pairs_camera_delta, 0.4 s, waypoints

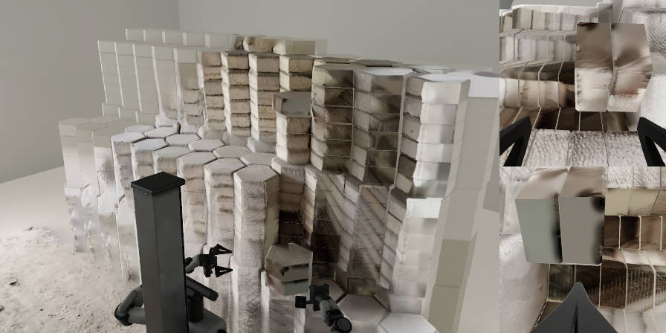R 250 492 1860, -31 -21 93, -2 -97 -22, 0. L -88 422 2046, 100 1 -7, 1 94 33, 90. Base. Camera 1740, 0 -94 -34

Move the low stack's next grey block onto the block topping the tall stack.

R: position x=+26 y=-32 z=+59 rotation rx=-0.7 ry=-0.3 rz=-2.5 | L: position x=+41 y=-9 z=+19 rotation rx=+0.6 ry=+0.1 rz=-0.4 grip=+1 | base forward=+0 left=+0 turn_left=+0.0
